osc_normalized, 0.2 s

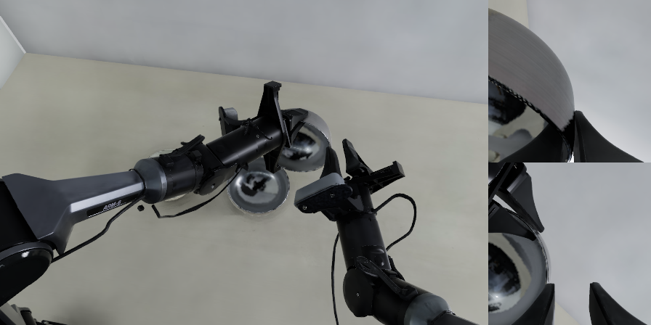R 352 -133 249, 98 21 -2, 17 -71 68, 25. L 421 -60 241, 74 -63 -25, 41 11 91, 5. Camera 31 -23 728, 50 8 -86, 15 -99 0

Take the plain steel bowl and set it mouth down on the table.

[-0.013, -0.092, 0.022, 0.166, 0.118, 0.010, 0.29, 0.003, -0.015, -0.005, 0.003, -0.013, -0.008, 1.00]
